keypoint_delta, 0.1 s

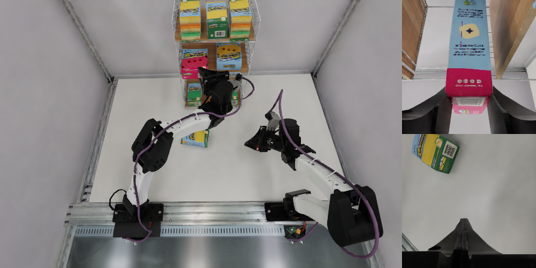R 163 820 416, -65 50 57, 73 62 28, 0. L -20 642 636, -25 -1 97, 0 100 1, 38. Camera 939, -3 87 49, 100 4 0

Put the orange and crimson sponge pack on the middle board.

L506515516508467501508542502
